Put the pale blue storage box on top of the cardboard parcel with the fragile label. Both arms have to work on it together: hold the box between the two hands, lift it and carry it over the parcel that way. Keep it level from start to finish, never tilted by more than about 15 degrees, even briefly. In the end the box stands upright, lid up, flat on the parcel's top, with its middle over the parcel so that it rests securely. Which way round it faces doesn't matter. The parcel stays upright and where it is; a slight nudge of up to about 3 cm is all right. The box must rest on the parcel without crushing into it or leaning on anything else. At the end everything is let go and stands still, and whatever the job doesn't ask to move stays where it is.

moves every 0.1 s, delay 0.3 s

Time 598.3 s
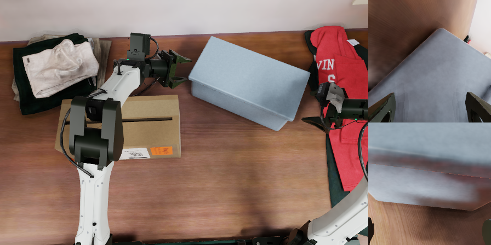C568 R592681336430561536538489592085 L503685373583548528523424560064

hold
hold
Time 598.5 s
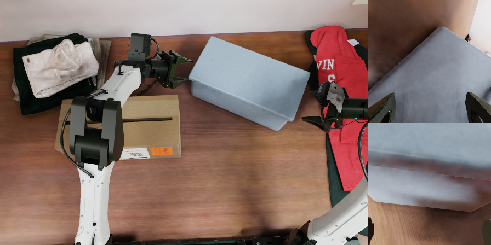C568 R592681336429561536538488592085 L503685373584547528523424561064

R496499500500502500500 L502499504500501500500
R493497501500504500500 L505498508500503500500
R484496501499505501500 L514495512502505500500
R475493500497505502500 L522488513506506500500
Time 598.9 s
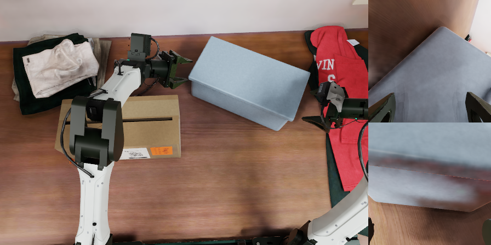C568 R592681337430561537538488592085 L503686373583548527523425562064

R475487501498504501500 L522484509508505499500
R481485500498504501500 L519484505508504499500
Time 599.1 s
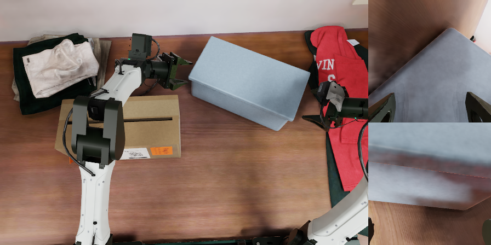C568 R592682338431561539539486591085 L503688373583549524524428565064

R484486499499503503500 L518485500506504498500
R483487498499501504500 L520484497505505496500
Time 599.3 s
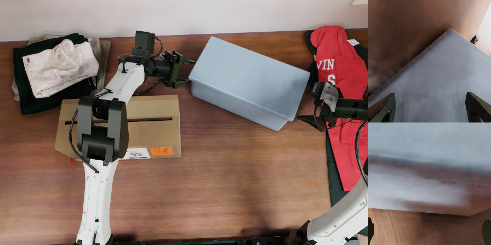C568 R589683339431561539540486591085 L506688374584550522525428565064

R475481500502499507500 L533477487505510493500
R469474501504497509500 L547470476504515490500
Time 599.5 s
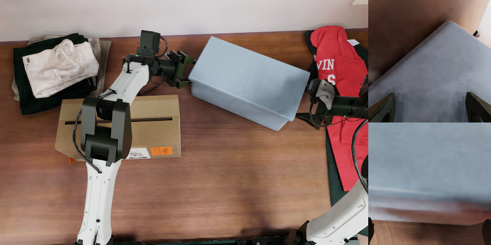C568 R587682340432561540541487590085 L509688373585549521526428564064

R460464503508494512500 L560456465504520486500
R452453504511491515500 L573441454505525482500
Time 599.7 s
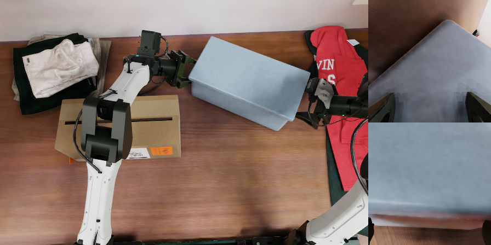C568 R585681340431560540542488590085 L510687373585549521526427563064

R448442505515490517500 L577421449507528479500
R444431506517489519500 L582402443510531477500
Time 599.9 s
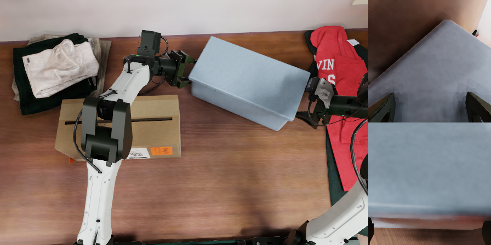C568 R585681340431560541544490589085 L510687373585549521526427563065

R443420506519488521500 L581386442512532475500
R442410506522488522500 L581369440514533473500
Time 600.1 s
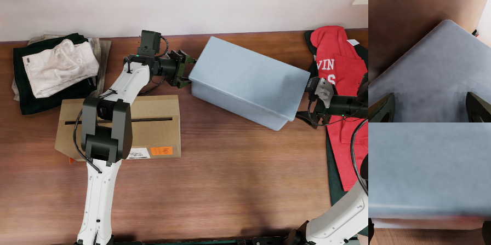C568 R585681340431560541544490589085 L510687373585548521526427563065

R443402507522488522500 L580360439514533473500
R443398507522488522500 L580351438514533473500
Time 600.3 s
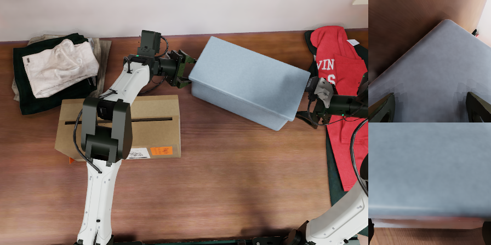C568 R585681340432561541544490589085 L510687373585548521527426562065

R444406508522487522500 L580354439514533473500
R445414510523487522500 L581356441517534471500
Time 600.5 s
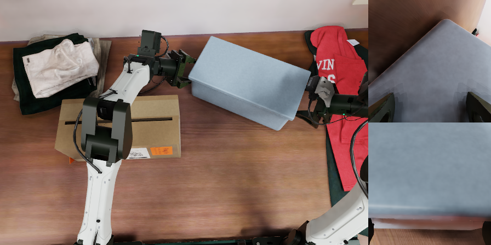C568 R585679340432561541544489589085 L510687373585549521527426562065

R446419510523488522500 L582359443518534471500
R446421510522488522500 L582359442519534470500
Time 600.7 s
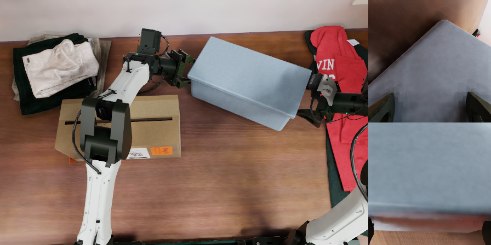C568 R584675339432561540544490589085 L510686372584550520527429565065

R445422509522488522500 L582359443519534470500
R446422509522488522500 L582361442519535470500
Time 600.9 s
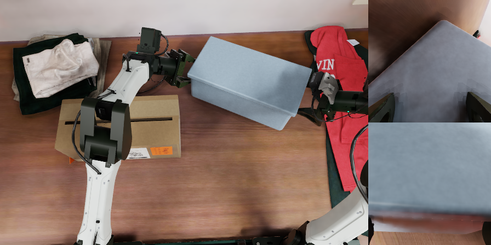C568 R584674339431560541544489589085 L509685372584551520527430566065

R445423508522488522500 L581361441518535471500
R445423508522488522500 L581361441518535470500
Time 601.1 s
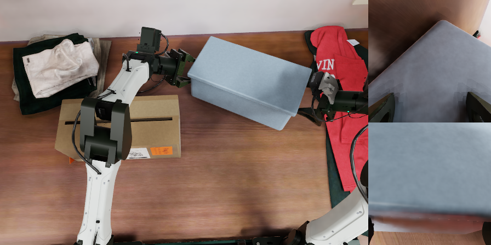C568 R584673340431560541544490589085 L510685372584551520527430566065

R445423508521488522500 L581361441519535470500
R445424507520488522500 L582363441519535470500
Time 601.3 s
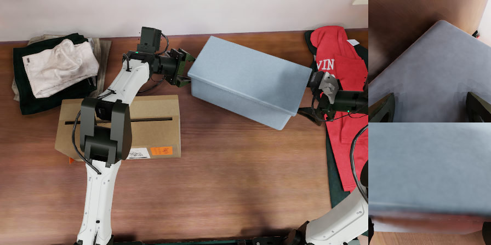C568 R584673340431560541544490589085 L510685373583551520527429565065

R445424507520488522500 L581363441519535470500
R443412506520487522500 L578343437519534470500
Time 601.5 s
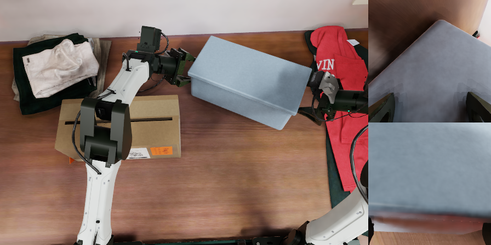C568 R584673340432560541544488589085 L509684373583551520527430566065

R441400504520487522500 L575322434519534470500
R438386503522486522500 L569308430520533470500
R439393506524487521500 L571313435523533468500
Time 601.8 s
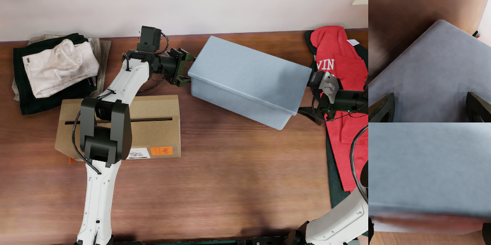C568 R584673340431560541544489589085 L509684373583551520527430566065

R437388506526486520500 L567308433525533467500
R430383499523485521500 L558305427523532467500
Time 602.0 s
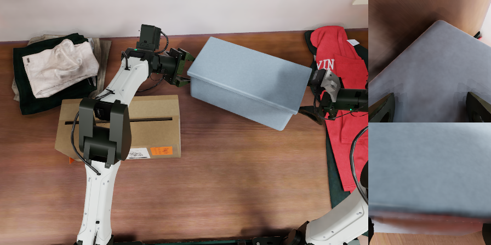C568 R584669339431560539544492590085 L509682371582554519528433569065

R433395498522485521500 L561319426521533468500
R429389496523484520500 L555314423523532467500
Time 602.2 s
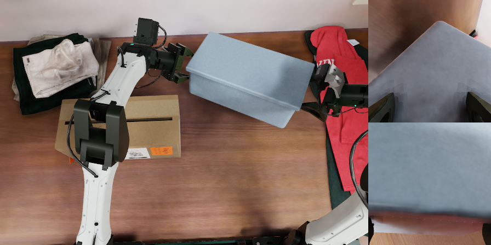C568 R583663339430560540543491590085 L508675371582554521528432568065

R425384492522483521500 L549311419522531468500
R421377488521482521500 L543307414521530468500
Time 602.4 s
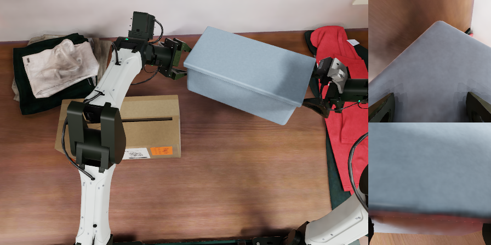C568 R581657339430559539543491590085 L505668370581554522527432568065

R416375484522481521500 L535306411523528468500
R414375481523481520500 L532307411525527468500
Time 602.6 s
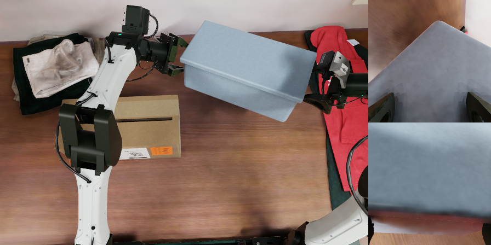C568 R579651339429559538541491591085 L503662369581554524526431568065

R406387474522478521500 L521323406524525469500
R398399468520476521500 L511344401521523470500
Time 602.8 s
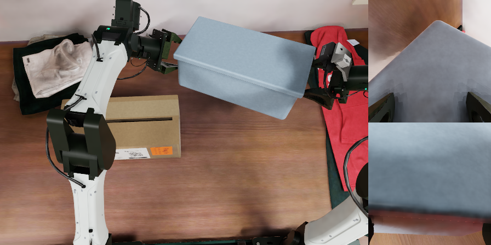C568 R575643338427559535539493592085 L498654367580555525525432569065

R393416464518474521500 L504369400518521471500
R391426459516473522500 L502387403517520471500
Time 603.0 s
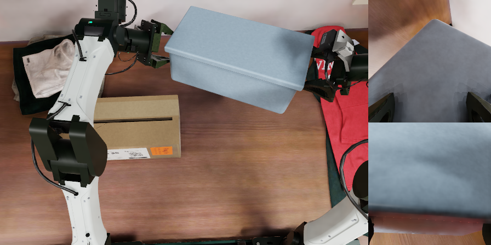C568 R570633338426558534537492593085 L492642364579553530522429567066

R392432455515472522500 L503398408518519471500
R394436451513471522500 L504402413519518471500
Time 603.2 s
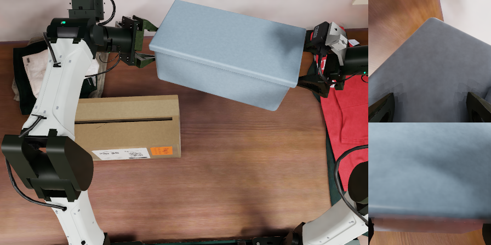C568 R562628337424558531531491595085 L482634358577552536519427565066

R396437448512471523500 L505404418521517472500
R396438445511471523500 L504405423523516473500
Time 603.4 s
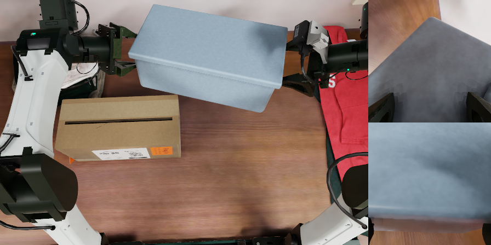C568 R551626336423558525524490596085 L471632351574552542514427567066

R397438441510470523500 L503405429525514473500
R400438437508470523500 L503407435528512474500
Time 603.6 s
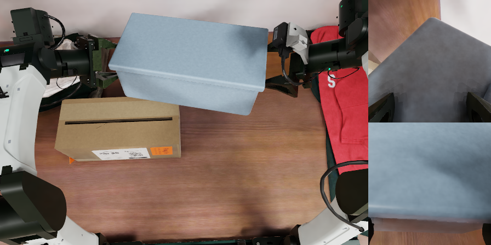C568 R541626334421558520518490598085 L460632344571552546509428568066

R403438436508470523500 L504409443530510475500
R406438435507469522500 L503411450531508477500
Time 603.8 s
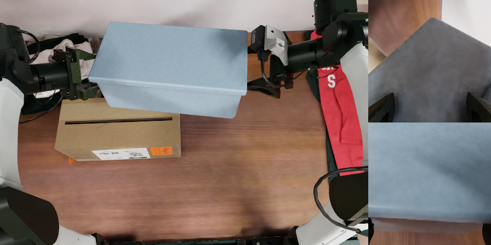C568 R531626332420558515511490599085 L449632337568553551504429570066

R409440434506469522500 L502415457532506479500
R411442436506469523500 L501419465534504482500
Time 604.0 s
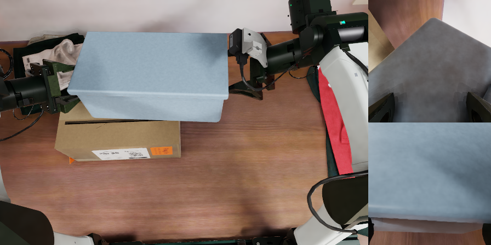C568 R521625330419558510504489599085 L438632329564553555499429570066

R418452441506470524500 L504428477535504485500
R425461444505471523500 L508438487534503487500
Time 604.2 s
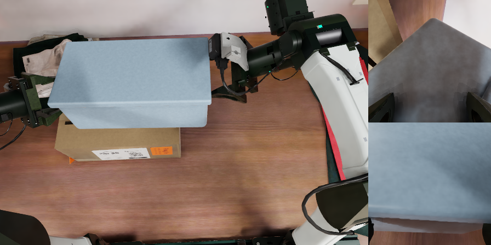C568 R511625327419559505499490599085 L429632322561553558493430571066

R439467446503474523500 L520446499533506487500
R449473447501476522500 L529455505531508487500
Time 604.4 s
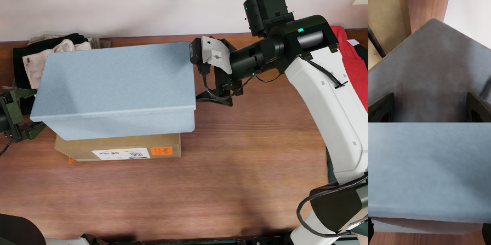C568 R503624324419559501494489599085 L421632315559553561489430571066

R457474447499477521500 L536458509529510487500
R460469446499478521500 L540457512528510486500
